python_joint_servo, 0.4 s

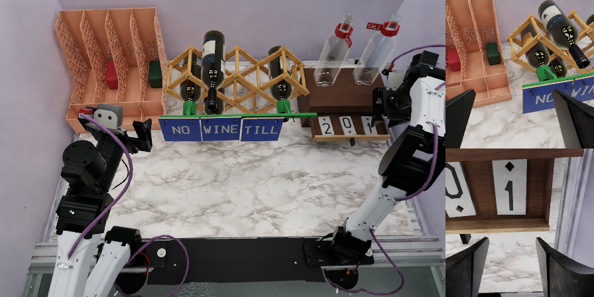R joints -26 111 105 -67 -7 -22, 371 -468 142, 30 -1 -95, -4 -100 -1, 52. L joints -11 31 48 -17 2 0, 250 257 340, 98 -19 0, -19 -98 0, 86. Camera -170 42 941, 49 -1 -87, -1 -100 0
right.servo_j([-0.455, 1.941, 1.830, -1.169, -0.124, -0.376])
right.gripper.move(0.052)
left.servo_j([-0.185, 0.545, 0.843, -0.297, 0.036, -0.007])
left.gripper.move(0.086)

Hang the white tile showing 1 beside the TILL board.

right.servo_j([-0.439, 1.962, 1.723, -1.050, -0.119, -0.354])
right.gripper.move(0.053)
